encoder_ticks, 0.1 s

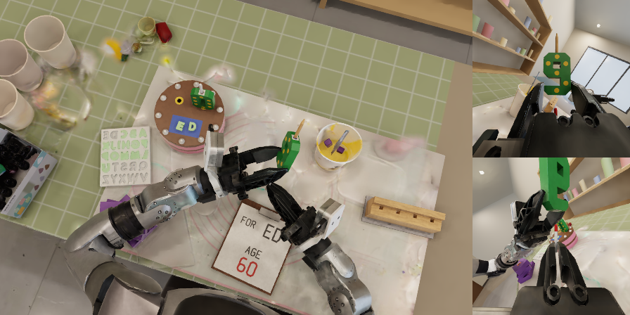R joints -4 -34 23 -28 65 13 15, 244 -2 126, 56 82 9, 72 -43 -55, 4. L joints -22 46 -30 -22 -78 0 -18, 281 3 180, 49 -83 27, -82 -32 48, 40. Camera 78 9 924, 24 8 -97, 31 -95 0
2003,1663,2308,1728,2787,2197,2221,4,1800,2577,1704,1796,1155,2044,1847,40

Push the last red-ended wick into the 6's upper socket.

1986,1651,2295,1722,2804,2212,2210,0,1800,2577,1704,1795,1155,2044,1847,0
